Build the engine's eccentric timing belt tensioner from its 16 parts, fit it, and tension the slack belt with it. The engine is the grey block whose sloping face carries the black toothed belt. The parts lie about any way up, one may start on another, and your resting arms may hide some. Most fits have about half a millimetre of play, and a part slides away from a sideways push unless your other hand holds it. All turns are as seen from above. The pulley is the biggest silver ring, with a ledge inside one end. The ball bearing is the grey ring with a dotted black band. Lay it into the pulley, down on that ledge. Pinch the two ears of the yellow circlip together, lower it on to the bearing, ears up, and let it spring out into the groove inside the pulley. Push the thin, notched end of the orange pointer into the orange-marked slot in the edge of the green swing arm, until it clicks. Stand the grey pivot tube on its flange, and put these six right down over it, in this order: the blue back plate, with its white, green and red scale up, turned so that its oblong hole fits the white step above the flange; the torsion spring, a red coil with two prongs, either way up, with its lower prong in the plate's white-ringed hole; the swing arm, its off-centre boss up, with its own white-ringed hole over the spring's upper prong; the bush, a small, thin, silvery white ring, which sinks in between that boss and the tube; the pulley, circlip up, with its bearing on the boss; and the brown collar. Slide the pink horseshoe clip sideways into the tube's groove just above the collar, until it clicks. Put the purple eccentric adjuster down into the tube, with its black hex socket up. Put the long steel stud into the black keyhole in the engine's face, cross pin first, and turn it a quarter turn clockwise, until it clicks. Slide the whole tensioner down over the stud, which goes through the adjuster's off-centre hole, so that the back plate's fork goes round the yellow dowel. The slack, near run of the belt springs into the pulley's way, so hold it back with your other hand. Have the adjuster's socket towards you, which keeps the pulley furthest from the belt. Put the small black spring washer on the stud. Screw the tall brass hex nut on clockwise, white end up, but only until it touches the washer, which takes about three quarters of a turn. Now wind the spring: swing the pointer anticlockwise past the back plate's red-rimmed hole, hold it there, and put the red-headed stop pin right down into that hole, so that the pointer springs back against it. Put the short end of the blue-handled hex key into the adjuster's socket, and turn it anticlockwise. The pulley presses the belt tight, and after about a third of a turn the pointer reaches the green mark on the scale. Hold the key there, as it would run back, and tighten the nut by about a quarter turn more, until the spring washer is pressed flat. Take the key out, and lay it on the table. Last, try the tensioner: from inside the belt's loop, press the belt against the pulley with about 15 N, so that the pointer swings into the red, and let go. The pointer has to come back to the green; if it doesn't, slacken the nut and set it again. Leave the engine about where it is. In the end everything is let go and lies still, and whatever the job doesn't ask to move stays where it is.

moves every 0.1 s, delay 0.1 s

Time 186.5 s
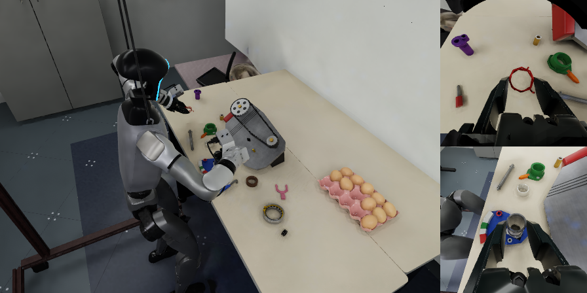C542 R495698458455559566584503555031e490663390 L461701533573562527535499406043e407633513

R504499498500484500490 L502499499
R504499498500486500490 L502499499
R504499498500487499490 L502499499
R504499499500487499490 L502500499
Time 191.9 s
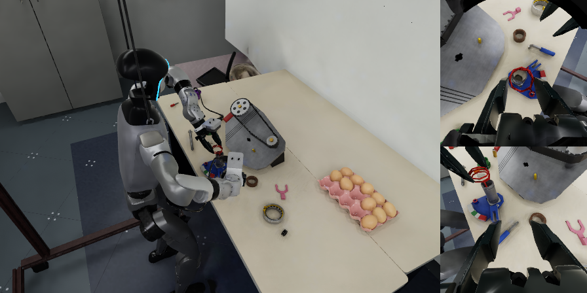C542 R510694429509555583599502489047e474643369 L495694459555574460440502420043e452644512

R500503496 L503496499
R500503496 L502496499
R500503496 L502496499
R500503496 L502496499
R500502496 L503496499
R500502496 L503496499
R500502496 L503496499
R501502497 L502496499
R501502497 L502496499
R501502497 L502496499
R500502497 L502497499
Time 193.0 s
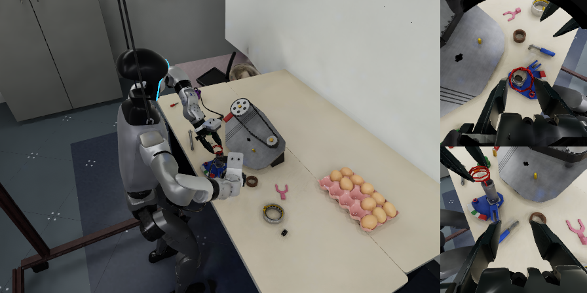C542 R510694429509555583599502488047e474643369 L495694459555574460440502420043e453644512

R501502497 L502497499
R500502498 L502496499
R500502498 L502496499
R500501498 L502497500
R500502498 L502497499
R500502498 L502497499
R501501497 L505498498501501498490
R500501498 L508500496502500499490
R500501498 L508502496
R500501498 L507503498
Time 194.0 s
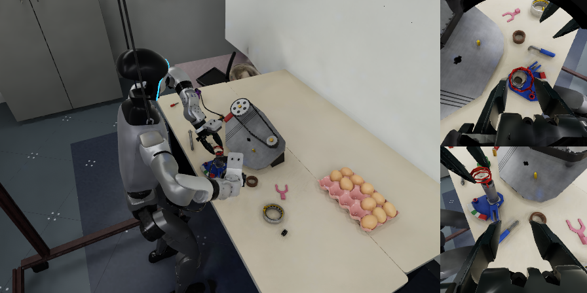C542 R510694429509555583599502488047e474643369 L497695458555574461439503421043e454645511

R501502497 L504504499
R501502497 L503504499
R500501498 L503503499
R500501498 L502503499
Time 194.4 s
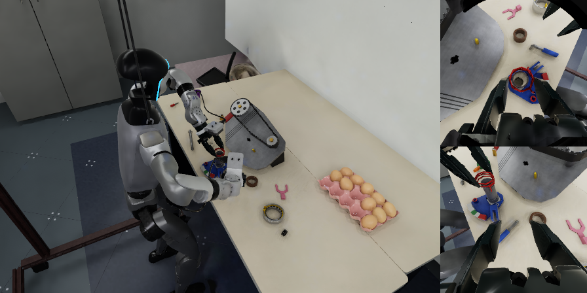C542 R510694429509555583599502488047e474643369 L497697457555574462440503420043e455646510

R500501498 L502508499e500513499
R500501498 L502512499e499516499
R500501498 L503512499
R500502497 L504511499501501497490
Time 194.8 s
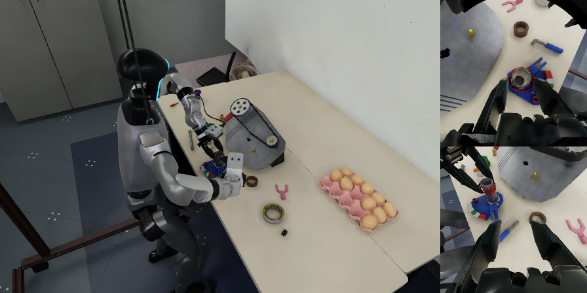C542 R510694429509555583599502488047e474643369 L497702458554575462440503420043e455651510

R500502498 L504510499
R500501498 L503510499
R500502498 L503507499
R500502497 L502505499
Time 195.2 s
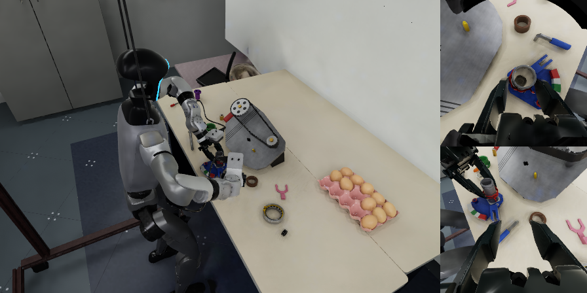C542 R510694429509555583599502488047e474643369 L498707458555575463440504420043e455654509

R500502498 L502501499
R500502498 L501499499
R500502498 L501498498
R500502498 L501497498
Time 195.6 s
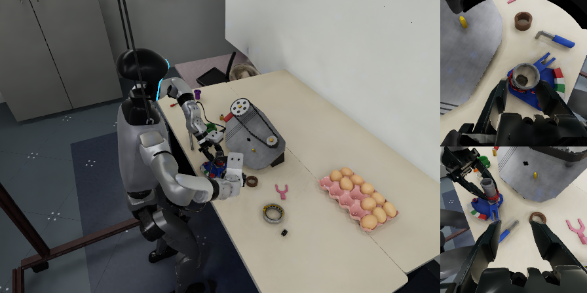C542 R510694429509555583599502488047e474643369 L498708458555574463440504420043e455655509

R500501498 L501497498
R500501498 L501497498
R500501498 L501497498
R500501498 L501497498
L501497498
L501498498
L500498498
hold
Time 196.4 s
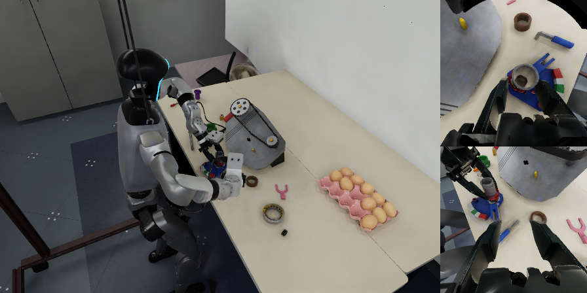C542 R510694429509555583599502488047e474643369 L498708458556574462440504420043e455655509

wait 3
L501500501
L500501501501500499490
L500502502
L499503502
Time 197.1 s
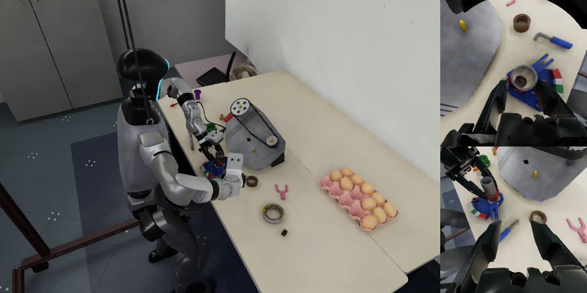C542 R509695428509556583599502488047e474642369 L498707457556574462440505420043e455655509

L499505501
L499505501
L499505501
L499505502
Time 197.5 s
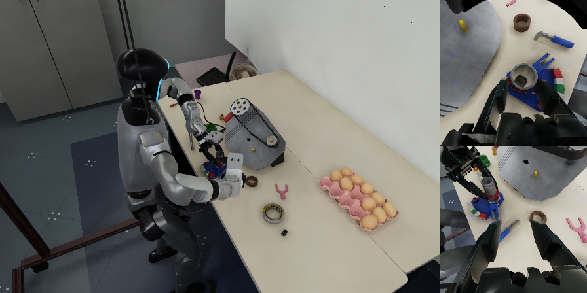C542 R509695428509556583599502488047e474642369 L498708457557573462440506421043e455655509

L499505501
L499505502
L499505502
L498505502
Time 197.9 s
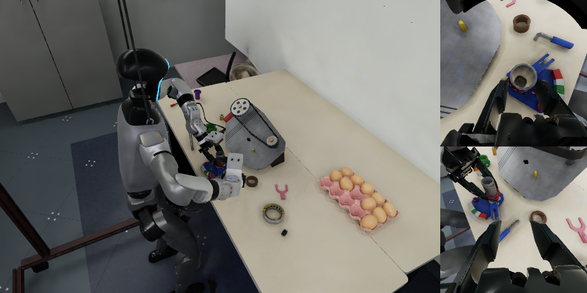C542 R509695428509556583599502488047e474642369 L498708457557573462439506421043e455656509

L498505503
L498505503
L498505503
L498505503
L498505503
L498505503
L498504502
L497504502
L497504502
L497504502
L497504502
L497504502
L497504502
L497501502
L498498502
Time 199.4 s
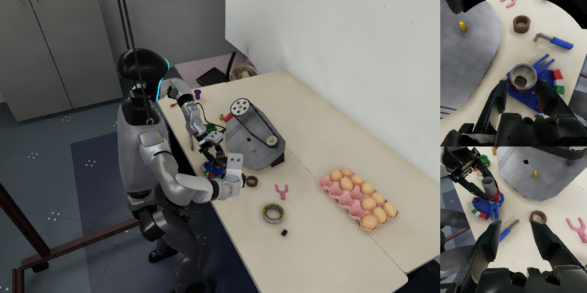C542 R509695428509556583599502488047e474642369 L499708457557572461440506421043e455656509

L498498502
L498499500
L499499499
hold
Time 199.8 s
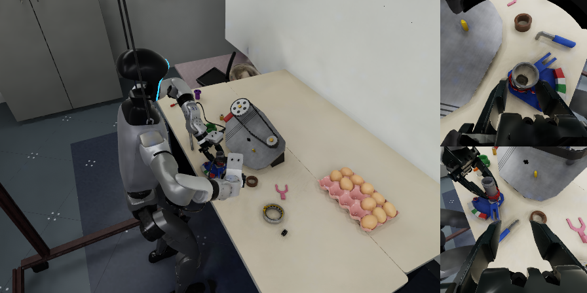C542 R509695428509556583599502488047e474642369 L498708458557573463440507420043e455655509

hold
hold
hold
hold
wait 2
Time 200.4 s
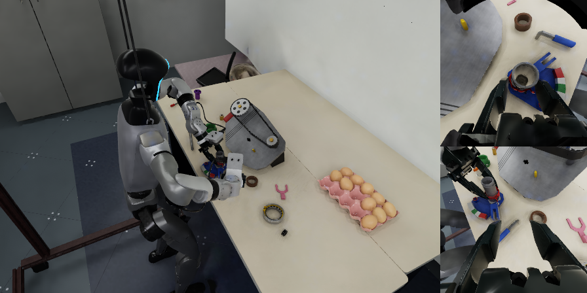C542 R509695428509556583599502488047e474642369 L498708458557574463440506420043e455655509

L499499499
L499499498499502499490
L500498499
L501498499
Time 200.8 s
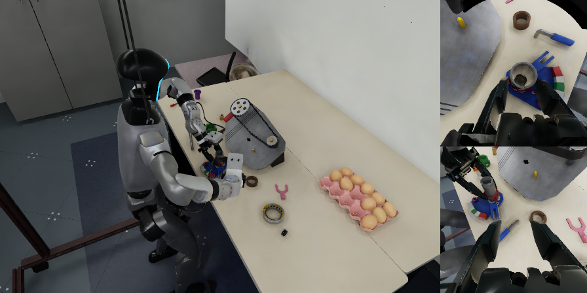C542 R509695428509556583599502488047e474642369 L497708458555574462439505421043e454655509

L502499499
L503499499
L503500499
L503500500
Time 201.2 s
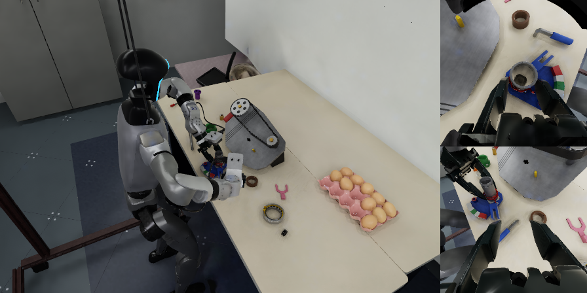C542 R509695428509556583599502488047e474642369 L497708458555574462438505421043e454655509

L503501499
L503501499
L503500499
L503499499
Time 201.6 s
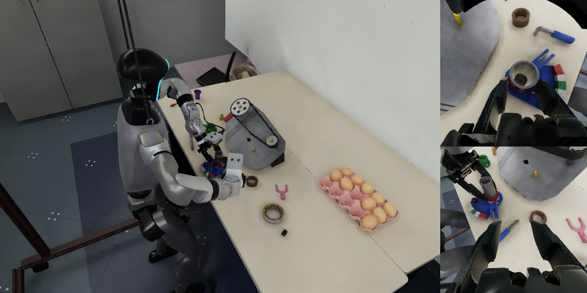C542 R509695428509556583599502488047e474642369 L497709458555574462438505421043e454656509

L503498499
L503498499
L503498498
L503498499
L503498498
L503498499
L503498499
L503498499
L503498499
L503498499
L503498499
L502499499
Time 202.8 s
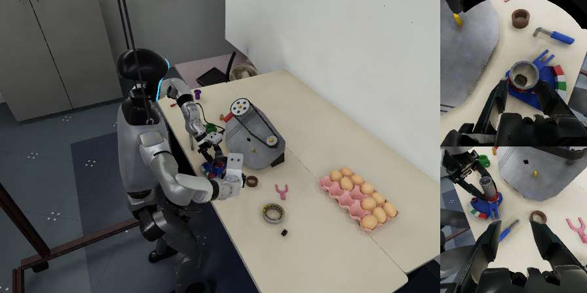C542 R509695428509556583599502488047e474642369 L497709458556574461438505421043e454656509

hold
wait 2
L501500500500499500490
L501501500500498500490
L500503500
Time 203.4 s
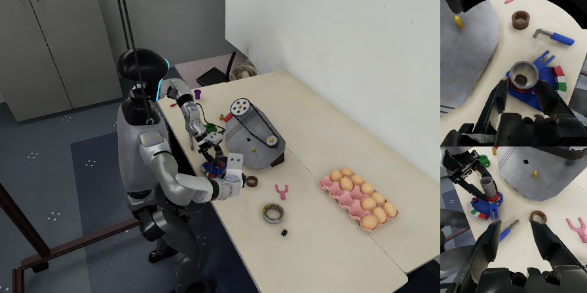C542 R509695428509556583599502488047e474642369 L498709457556573462439506421043e454656509

L500503500
L500503500
L500503501
L500503501
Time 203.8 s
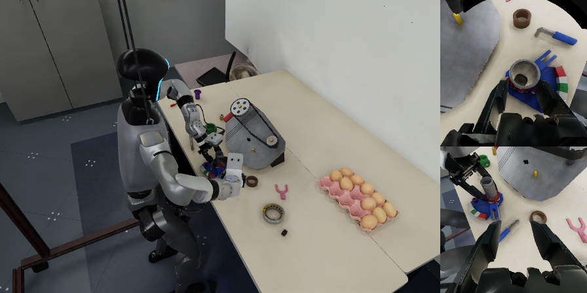C542 R509695428509556583599502488047e474642369 L498710458557573462440505420043e454657509

L500503500
L500503500
L500503500
L500502500
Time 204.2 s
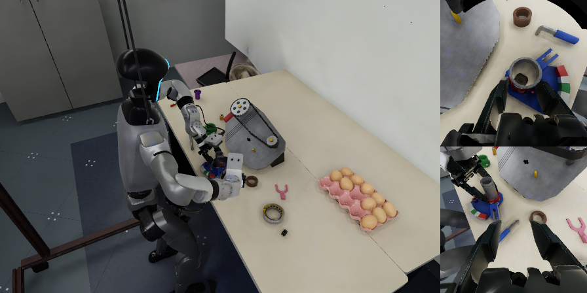C542 R509695428509556583599502488047e474642369 L498711457557573462440505420043e454657509

L499502500
L499502501
L498502501
L499502501
L498502501
L498502501
L498502501
L498502501
L498502501
L498502501
L498502501
L499502501
L499502501
L499502501
